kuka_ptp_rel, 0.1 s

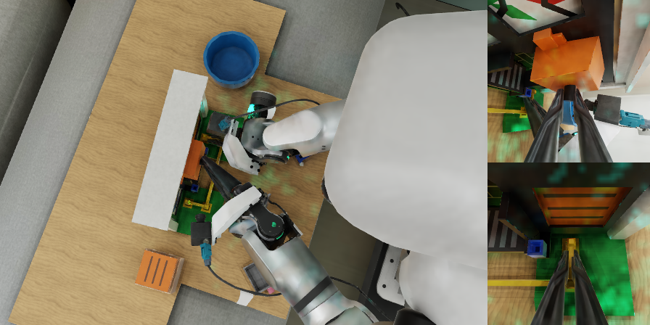R joints -27 -2 35 28 18 -27 24, 322 -54 35, 75 8 -66, 11 -99 0, 3. L joints -17 7 -35 6 -84 8 -3, 306 8 120, 85 -49 -21, 4 -34 94, 10. Camera 202 130 955, 6 -17 -98, -94 -34 0

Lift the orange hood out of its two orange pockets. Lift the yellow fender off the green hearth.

R: PTP_REL {A1 0.34, A2 -0.67, A3 0.30, A4 -2.69, A5 -0.47, A6 -0.72, A7 2.14}
R: GRIP(0.0)
L: PTP_REL {A1 0.14, A2 0.22, A3 0.07, A4 -1.65, A5 -0.07, A6 1.44, A7 0.20}
L: GRIP(0.0)
